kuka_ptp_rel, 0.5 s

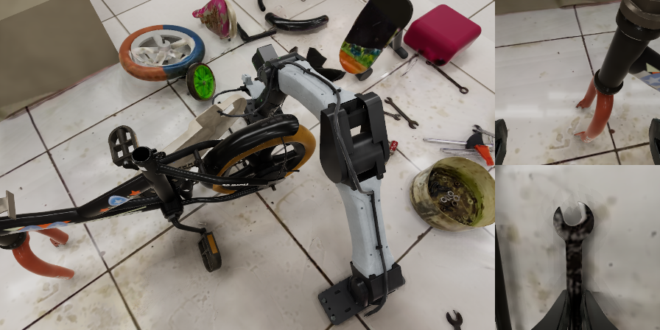R joints -3 139 115 -58 -20 0, 504 -192 17, 16 33 -93, -1 -94 -34, 10. L joints 52 69 76 -52 41 34, 276 389 304, 84 0 -54, 0 -100 0, 98. Camera 112 17 702, 37 -19 -91, -45 -89 0

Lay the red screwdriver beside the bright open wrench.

R: PTP_REL {A1 -0.15, A2 -0.46, A3 0.47, A4 -0.95, A5 0.02, A6 -0.14}
R: GRIP(27.5)
